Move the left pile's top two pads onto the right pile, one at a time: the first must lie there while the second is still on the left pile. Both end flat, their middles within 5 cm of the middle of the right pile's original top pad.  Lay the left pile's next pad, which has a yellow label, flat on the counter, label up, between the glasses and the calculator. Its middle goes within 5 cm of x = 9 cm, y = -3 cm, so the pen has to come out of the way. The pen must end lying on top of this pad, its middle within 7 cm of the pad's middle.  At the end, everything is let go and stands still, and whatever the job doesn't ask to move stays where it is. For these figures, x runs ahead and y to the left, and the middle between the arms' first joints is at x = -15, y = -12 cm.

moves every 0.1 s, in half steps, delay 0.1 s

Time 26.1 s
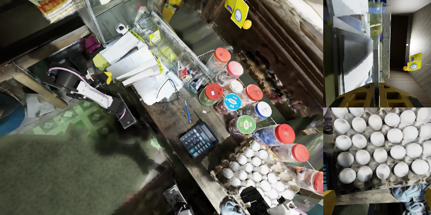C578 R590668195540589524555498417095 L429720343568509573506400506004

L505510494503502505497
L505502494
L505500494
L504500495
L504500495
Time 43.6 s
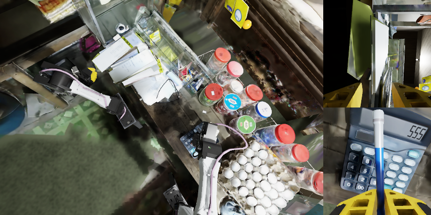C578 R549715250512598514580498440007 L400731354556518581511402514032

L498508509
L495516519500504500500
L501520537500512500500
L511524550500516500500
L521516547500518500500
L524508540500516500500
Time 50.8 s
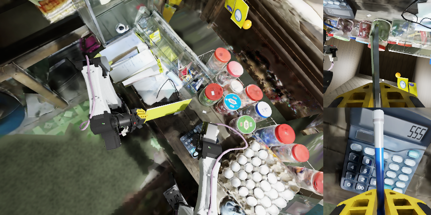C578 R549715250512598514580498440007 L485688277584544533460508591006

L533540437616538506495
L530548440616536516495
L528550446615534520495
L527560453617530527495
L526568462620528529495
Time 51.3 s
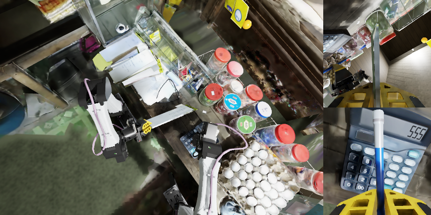C578 R549715250512598514580498440007 L489701269585527546483433572006

L524572470617524532495
L523572475613522534495
L519556479590520528495
L517542482568516521495
L512520482540514511495
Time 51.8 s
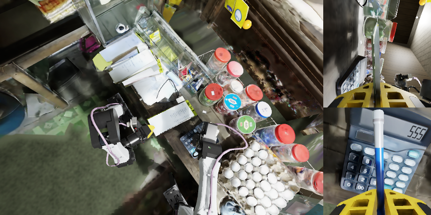C578 R549715250512598514580498440007 L491715268584514553507401516006

L511508483523512506495
L509502482512510502495
L508500483508510499495
L508500483504510498495
L510500485504510498495
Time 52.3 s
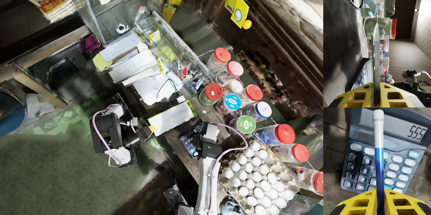C578 R549715250512598514580498440007 L491716267584513552510401507006

L508502486504508498495
L506502489
L502502494
hold
hold
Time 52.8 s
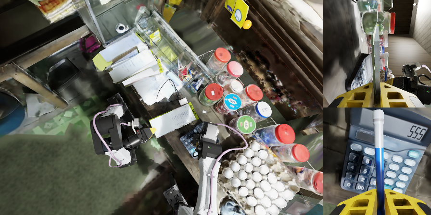C578 R549715250512598514580498440007 L492716265586511549510401505006

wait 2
L501514498498496499495
L502528497500492497495
L508556493500486497495
L509574492498480496495
L509584495497478495495
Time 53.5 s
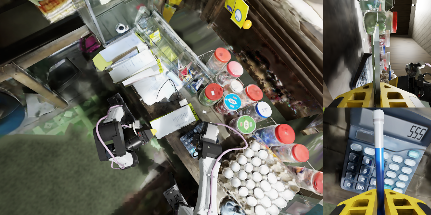C578 R549715250512598514580498440007 L494723263585508552509400502006

L505586497495476493495
R484504513500502500500 L500570503496482492495
R472506526499506502500 L497556507496486492495
R438514555499512502500 L494540511496490492495
R414522582499518502500 L493532512498490493495
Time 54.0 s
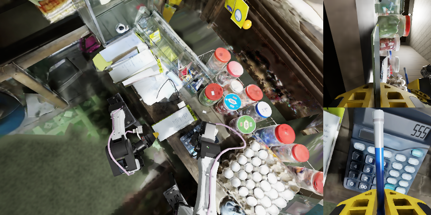C578 R546715253512598515580500439008 L496738261581505558504400502006

R399530594497524500500 L494522511500492497508
R399534591496530499500 L493516512500492497500
R418544580495530496500 L493510512498492499514
R433554572495530496500 L493506512498492499514
R457574550494524495500 L491504508498492499518
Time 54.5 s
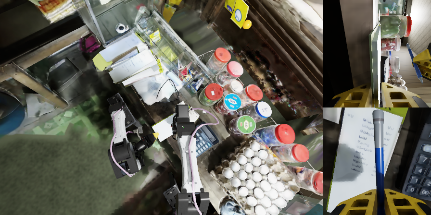C578 R524721273511598515574503433008 L496740261581503558502400502019

R474588538492518494500 L489504504500492500509
R491584524495512493500 L476502488500494500505
R498574522498508493500 L464500474
R502556517501504493500 L453494463499502507500
R504554508498504493500 L446488459499508514500
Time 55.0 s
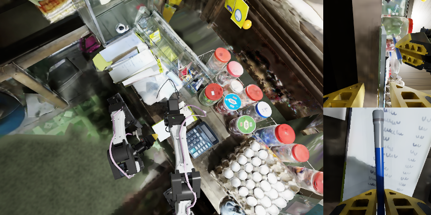C578 R520733278511598513569501428007 L493742257581505558501400507027

R503548502495502493500 L451484471499508517500
R504542498495502493500 L462482477493506518500
R505534497495502493509 L476486488494502513500
R504530495495502493509 L485494496497498510500
R504526495493500492506 L490498503499498507500
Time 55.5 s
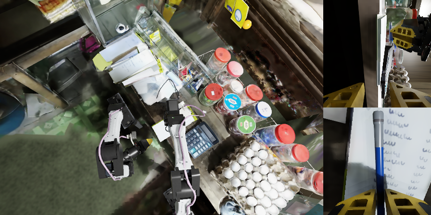C578 R520736279511598514569502427015 L487740252584512554509401508027

R505526494493500492500 L493496502
R503524493492500494500 L493494502
R502516494495500496500 L493494502
R502500497497500498509 L494494501
R501488498498500499509 L496496499
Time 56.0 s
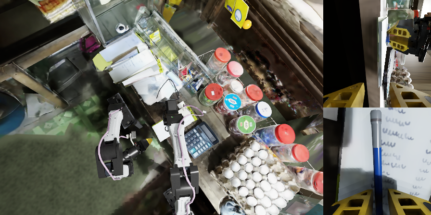C578 R520739278515598511569498427019 L486740253583514555511401508027

R501458498500500500506 L497498498
R499428502
R508398481503500502508
R519380457503500502508
R535370421502500504517
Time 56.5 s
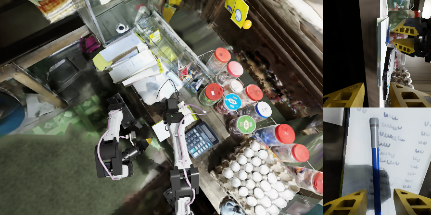C578 R521731277516598510569497427031 L486739252583514555512401508027

R547366397502500504514
R549392403500500503513
R538420420498498503506
R517456453498494503500
R507480469498494503500
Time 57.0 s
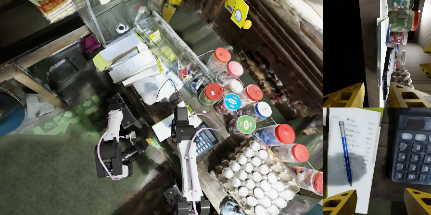C578 R528713263516598512567498426050 L486739252583514555512401508027

R501486480498494503500
R500482487502496504500
R502478491502496504500
R502478491502496504500
R501478493503496505500
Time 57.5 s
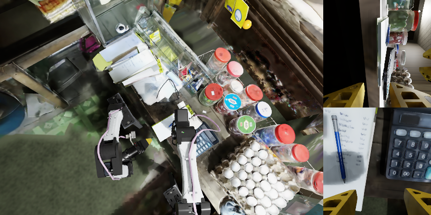C578 R528714261516598510568496427050 L486739252583514555512401508027

R501482496
R498490499
hold
R497504500
R499504502
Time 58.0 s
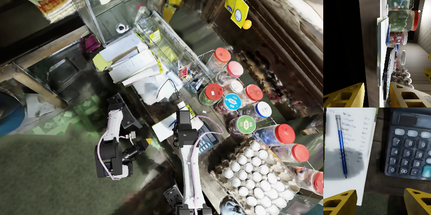C578 R529711260514598512569499428050 L486739252583514555512401508027

R500504500
R500504500
R500504500
R500504500
hold
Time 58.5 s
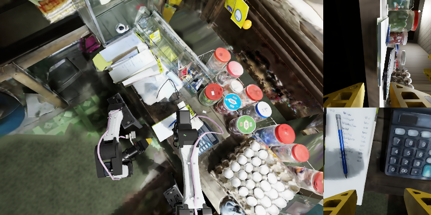C578 R528711260514598512569499428050 L486739252583514555512401508027

R500504500
R500504500
hold
hold
hold
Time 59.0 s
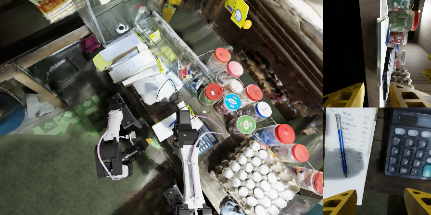C578 R528711260514598512569499428050 L486739252583514555512401508027

hold
hold
hold
hold
hold
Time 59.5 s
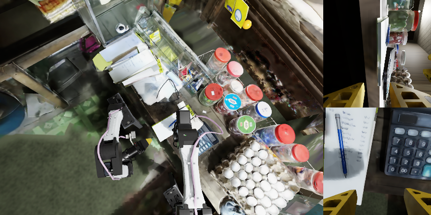C578 R528711260514598511569499428050 L486739252583514555512401508027

done
